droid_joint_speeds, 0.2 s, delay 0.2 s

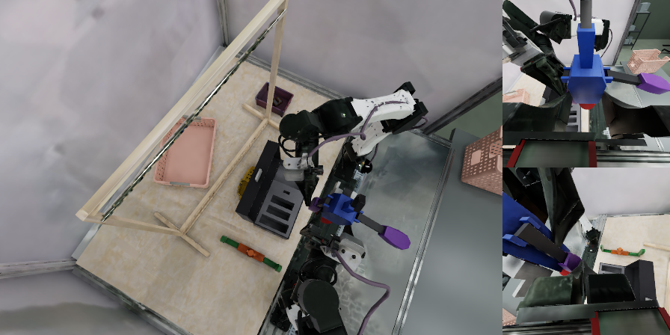R joints 45 87 99 -49 -65 -15, 129 40 363, -41 87 -26, 89 32 -34, 0. L joints -45 48 78 -35 45 3, 67 67 424, 0 -100 -6, -100 0 1, 62. Camera 206 209 1007, 14 -27 -95, -89 -46 0

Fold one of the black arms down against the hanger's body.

[0.00, 0.00, -0.01, 0.00, 0.00, 0.00, 1.00, 0.02, -0.01, -0.02, 0.02, 0.03, -0.03, 0.76]
